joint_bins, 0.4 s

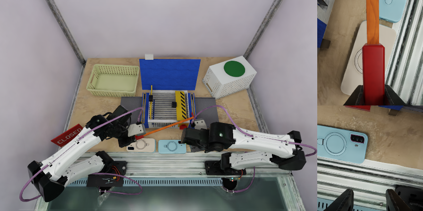R joints 79 63 63 -81 16 68, 81 -136 177, 29 8 -95, 18 -98 -3, 30. L joints -41 52 48 -67 15 29, 111 155 141, 7 -40 -91, -95 -29 6, 16. Camera -166 25 949, 50 1 -87, 0 -100 -1

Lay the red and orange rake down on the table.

128 128 128 129 128 128 85 116 132 119 128 119 133 0
